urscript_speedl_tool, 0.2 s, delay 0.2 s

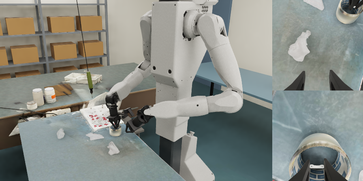R -140 827 1515, 16 98 -8, -50 1 -87, 20. L -45 722 1283, -52 75 42, 64 1 77, 34. Base. Head -55 55. Camera 882, 0 34 94, 100 0 0

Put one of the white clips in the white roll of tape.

speedl(in_tool([-0.007, -0.002, 0.032, 0.00, -0.01, 0.00]), a=5) # right
rq_move(154) # right
speedl(in_tool([0.000, 0.000, 0.000, 0.00, 0.00, 0.00]), a=5) # left
rq_move(157) # left
set_base([0.000, 0.000, 0.00])
set_head([0.00, 0.00])
